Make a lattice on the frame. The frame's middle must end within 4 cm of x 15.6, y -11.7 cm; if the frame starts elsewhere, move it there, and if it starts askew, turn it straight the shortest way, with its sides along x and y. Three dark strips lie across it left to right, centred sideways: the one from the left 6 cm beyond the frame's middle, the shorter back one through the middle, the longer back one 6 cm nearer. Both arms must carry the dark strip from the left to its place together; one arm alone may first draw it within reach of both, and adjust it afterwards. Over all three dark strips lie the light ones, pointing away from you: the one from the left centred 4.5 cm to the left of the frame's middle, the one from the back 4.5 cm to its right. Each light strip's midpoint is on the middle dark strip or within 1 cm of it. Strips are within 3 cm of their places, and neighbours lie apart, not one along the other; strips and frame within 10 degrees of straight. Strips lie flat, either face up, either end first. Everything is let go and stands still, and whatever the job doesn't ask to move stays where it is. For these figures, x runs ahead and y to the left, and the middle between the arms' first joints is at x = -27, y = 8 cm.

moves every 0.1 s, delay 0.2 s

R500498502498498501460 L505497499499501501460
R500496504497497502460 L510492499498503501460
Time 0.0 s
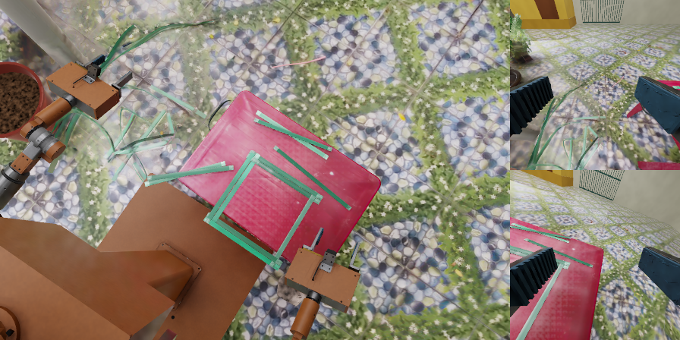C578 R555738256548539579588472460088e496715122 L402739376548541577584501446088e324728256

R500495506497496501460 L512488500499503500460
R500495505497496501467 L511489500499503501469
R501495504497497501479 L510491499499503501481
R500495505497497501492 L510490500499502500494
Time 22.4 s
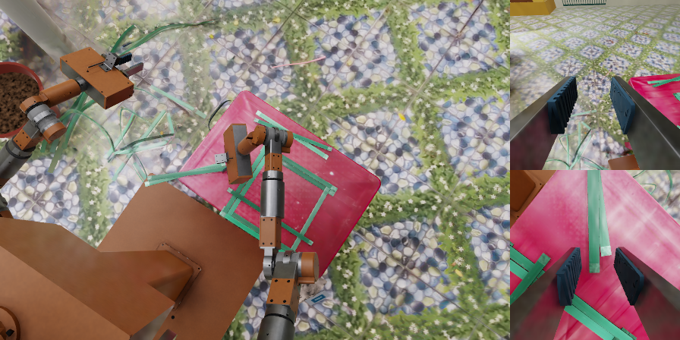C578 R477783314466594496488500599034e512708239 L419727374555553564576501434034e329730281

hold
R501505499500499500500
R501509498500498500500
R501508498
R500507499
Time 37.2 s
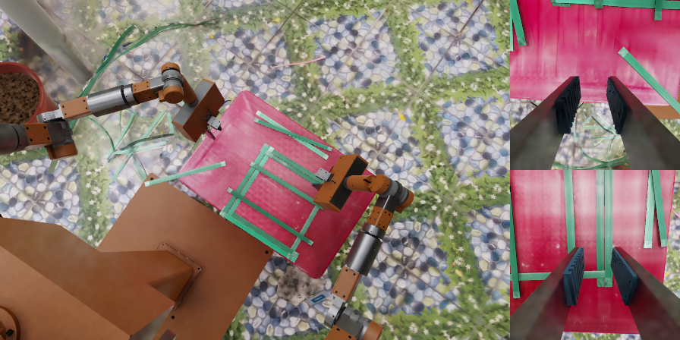C578 R549773299472594519555500584028e547713211 L464774341528593478447496415027e373712325

L426480541504501500500e442494513
L455486524503501500500e466494507
L484495509e488497503
L497500502
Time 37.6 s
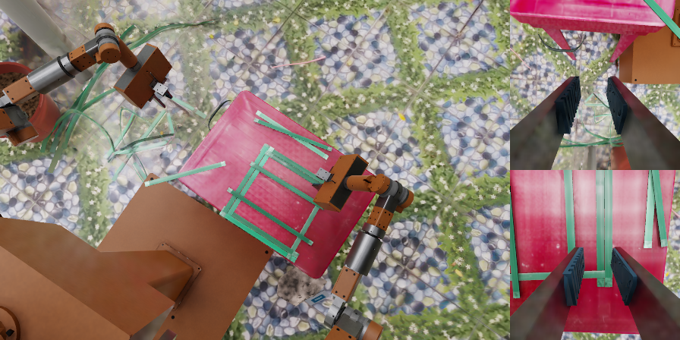C578 R549773299472594519555500584028e547713211 L430766362529594482447500415027e346712333

hold
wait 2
R498504507500502499500e497500504
R494514525500504494500e489498518
R487523547500506487500e480494535
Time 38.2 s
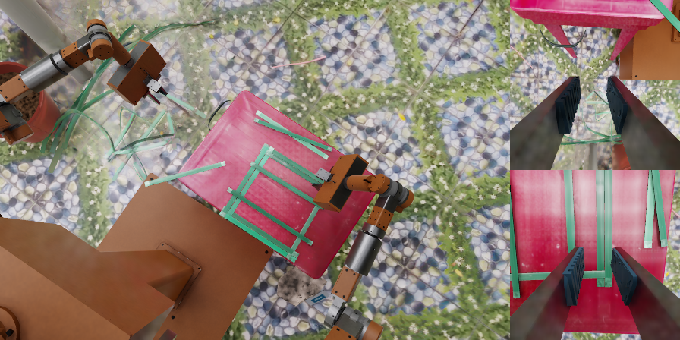C578 R550773299472594519555500583028e546712212 L427765364529594482446501416027e343712333

R482524563501506482500e472488548
R480516572505504479500e466483553
R480505574508501477500e464480550
R481494568510498479500e465479544
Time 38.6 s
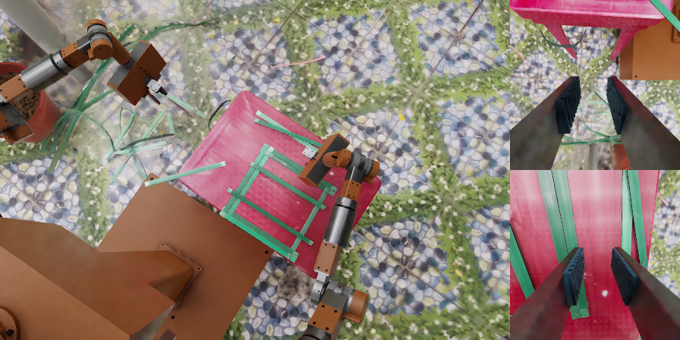C578 R546783321496597522562485577028e537709226 L427765364529594482446501416027e343712333

R484487556510497483500e471482533
R489490534506498490500e482488520
R495495513502499496500e493495508
R498499502
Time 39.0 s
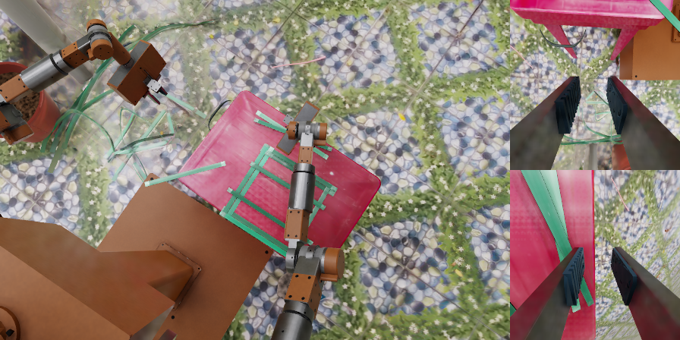C578 R539781347523591535552458574028e524702243 L427765364529594482446501416027e343712333

hold
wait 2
R500506500500498500500
R499512500500497500500
R499509499
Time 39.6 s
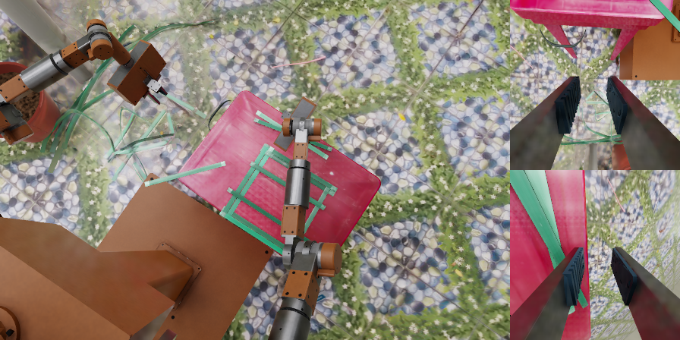C578 R539781349525590536551456574028e523701245 L427765364529594482446501416027e343712333

R500509499
R499512500
R499508500
R499505500
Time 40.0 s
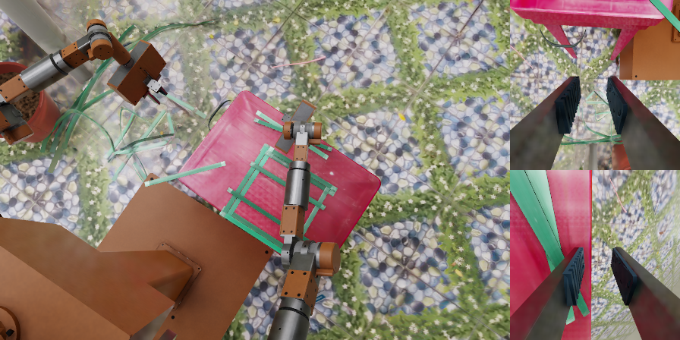C578 R539786349525590537549456575028e522701245 L427765364529594482446501416027e343712333

R500504500
R497503496498499501500
R494501491497499502500
R494500490497500503500
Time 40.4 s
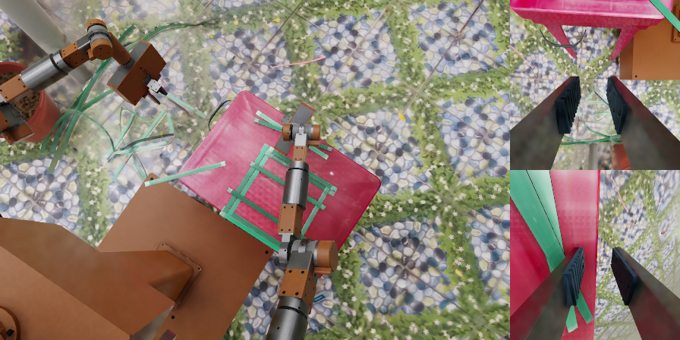C578 R539788348524590536549457575028e521701245 L427765364529594482446501416027e343712333

R493501490497500503500
R494501490497500502500
R493501490496500502500
R494501490496500502500
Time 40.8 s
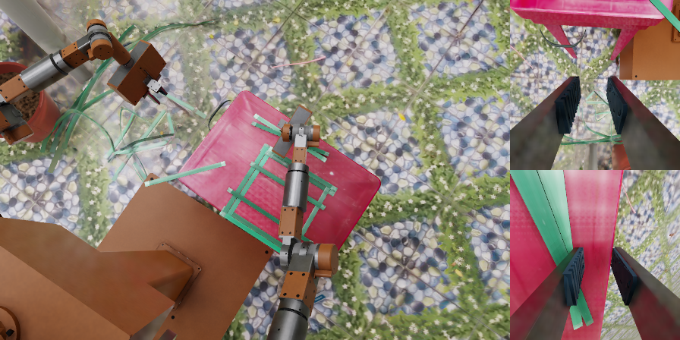C578 R535788344521593532550462578028e521702244 L427765364529594482446501416027e343712333

R494500491497500502500
R497493496
R500485500
R492484502498494506500
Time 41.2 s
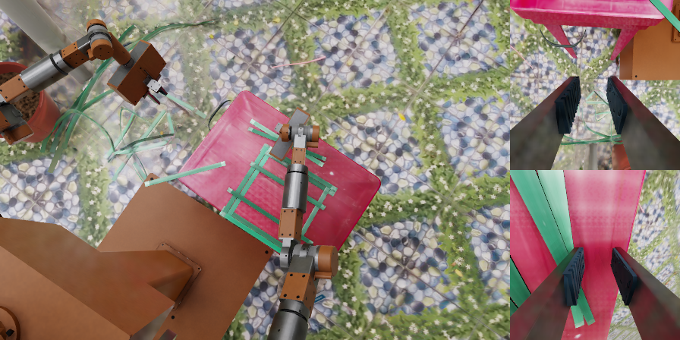C578 R533788340518595527551468579028e521702243 L427765364529594482446501416027e343712333

R482487502497488512500e501494505
R481487502497488512500e500491508
R479487501496488513500
R490491501498493507500
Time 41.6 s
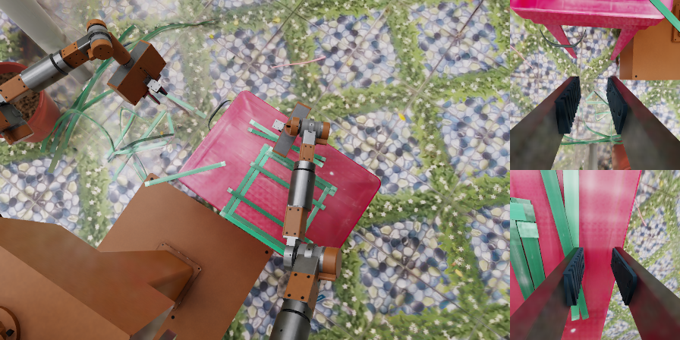C578 R528782340504597525545476586028e523701244 L427765364529594482446501416027e343712333

R499497502
hold
hold
hold
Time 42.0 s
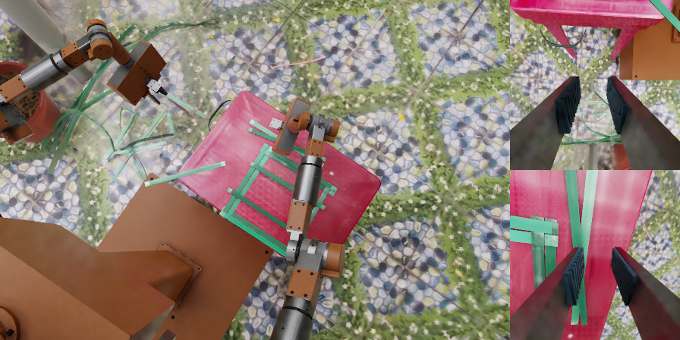C578 R524779341493597522539482590028e523698246 L427765364529594482446501416027e343712333

hold
R479504503501499505500e494502500
R441509508505497516500e482507499
R436508508506497517500e479509497
R469505502502499508500e489504499
R495502499
hold
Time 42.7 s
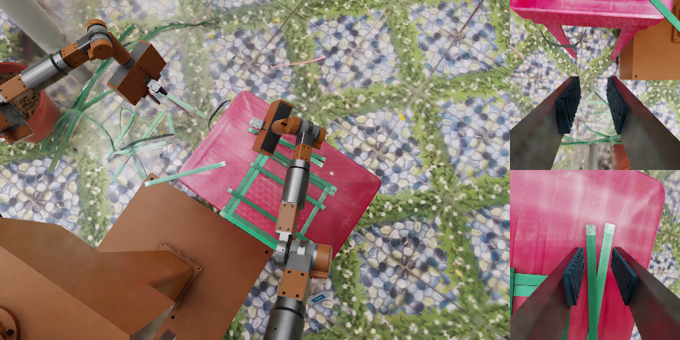C578 R504782343475593527539484591028e518701246 L427765364529594482446501416027e343712333

hold
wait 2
R500506501
R500511501500498500500
R500513500
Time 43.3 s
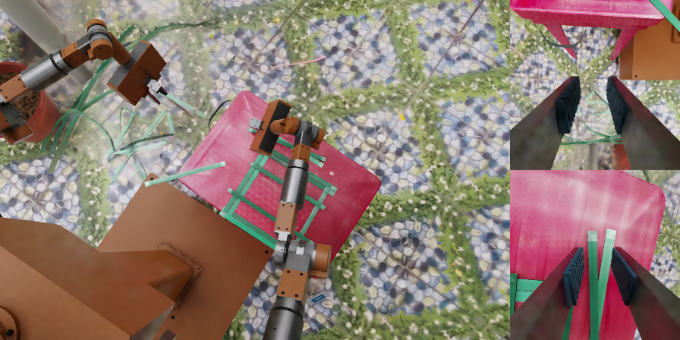C578 R504783344475593527539484591028e517700246 L427765364529594482446501416027e343712333

R500513501
R499509500
R499504500
R500502500500500500472
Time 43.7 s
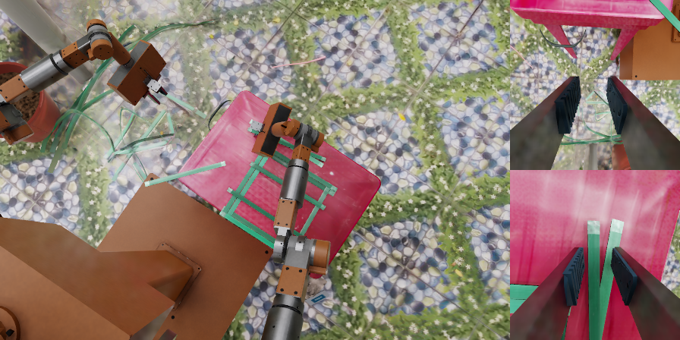C578 R505789343475593526538484591028e517698248 L427765364529594482446501416027e343712333

R500500500500500500472
R499500500500500500483
R500500500500500500487
R500500500500500500487
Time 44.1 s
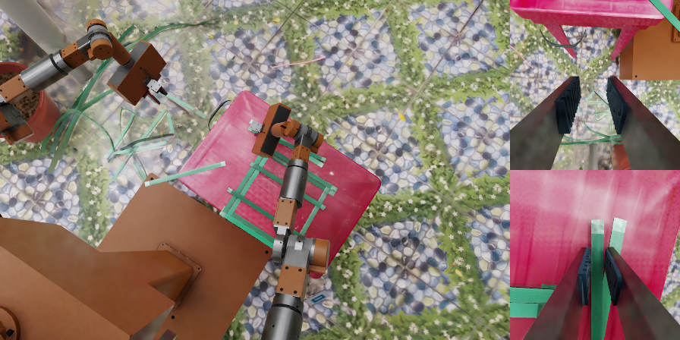C578 R505789343475593526538484591014e516698249 L427765364529594482446501416027e343712333

R500500501500500500487
R500494500
R500487500
R499485491500502500490
R499485480500504500490
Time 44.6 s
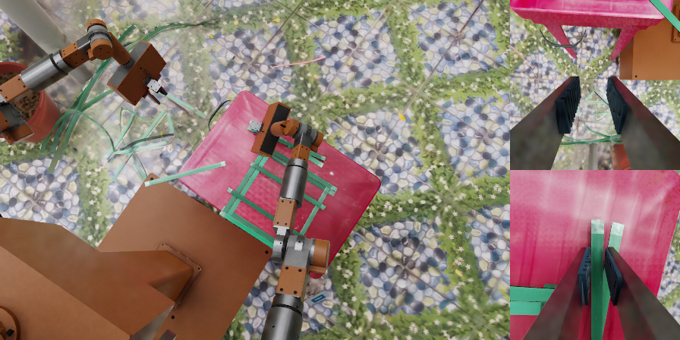C578 R504787344474593527538484591014e517699247 L427765364529594482446501416027e343712333

R499489480500505500490
R500490484500505500490
R500495491
R500500498
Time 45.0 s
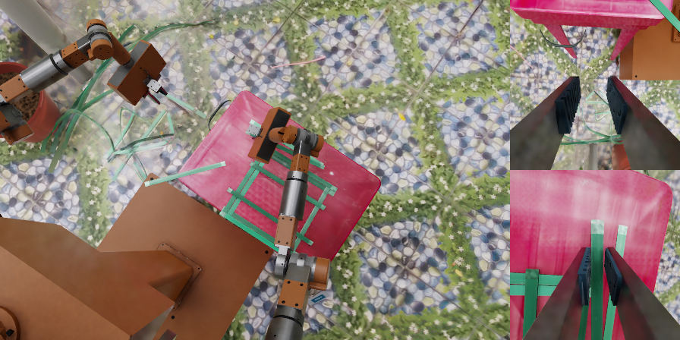C578 R503781337475593528543485589014e518707239 L427765364529594482446501416027e343712333

hold
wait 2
R499501493e500505494
R497504474497502502490e502515479
R496508452494505504490e503524463
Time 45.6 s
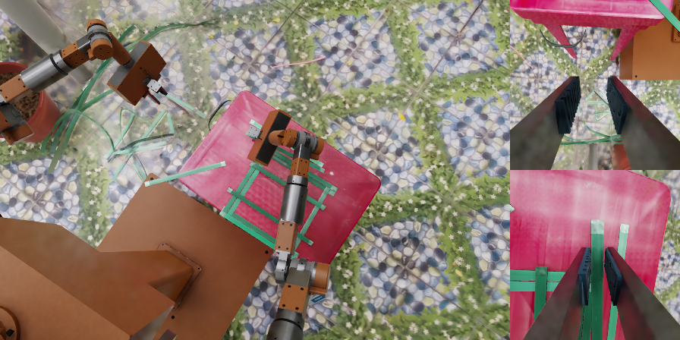C578 R502780335476593528544485588014e519711234 L427765364529594482446501416027e343712333

R495509437493506505490e502530450
R494508431493506504490e501528446
R494505438494504502490e501522452
R497503459496502501490e500512469
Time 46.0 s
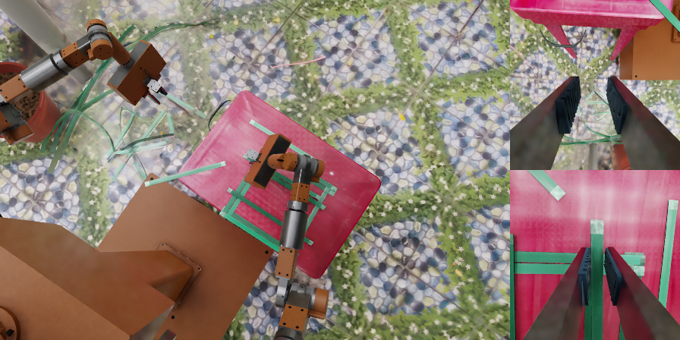C578 R500783313472594522551495586014e519719220 L427765364529594482446501416027e343712333

R499501485e500504488
R500500498
hold
hold
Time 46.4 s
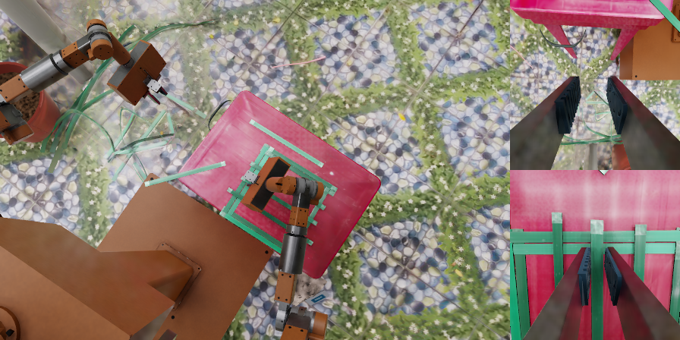C578 R498784299471594518554500584014e519725208 L427765364529594482446501416027e343712333

hold
R500505500
R499509500
R500509500
R500510499
R499508499
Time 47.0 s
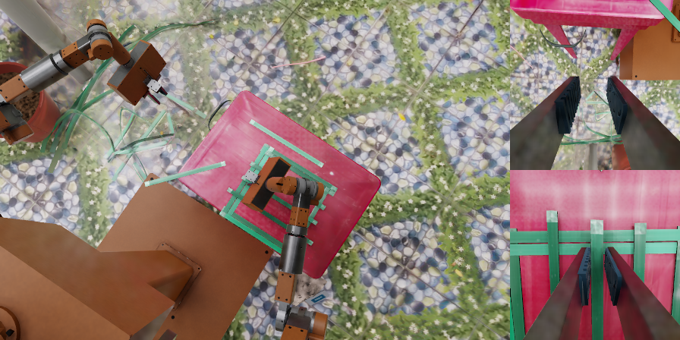C578 R499785300471594519554500584014e519725208 L427765364529594482446501416027e343712333

R500505500
R500502500500500500522
R500501500500500500522
R500500500500500500517
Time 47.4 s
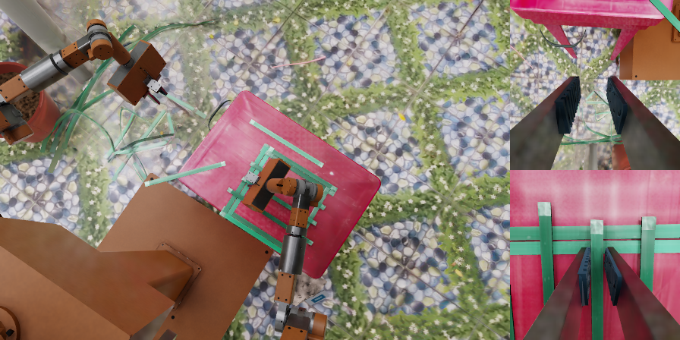C578 R499788299471594518554500584016e519725208 L427765364529594482446501416027e343712333

hold
hold
hold
hold
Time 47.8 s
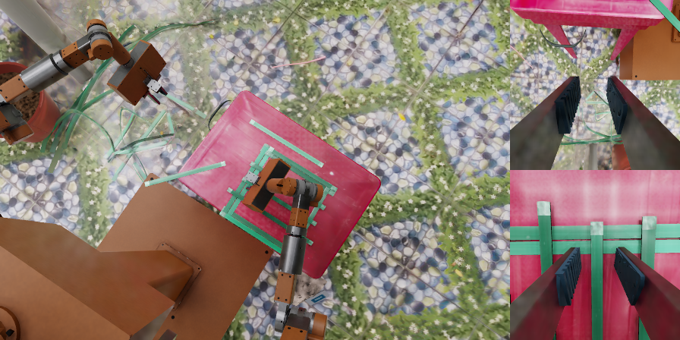C578 R499789299471594518554500584035e519725208 L427765364529594482446501416027e343712333

R500494500
R500488500
R509486505
R518484510
R518485511
R515488509
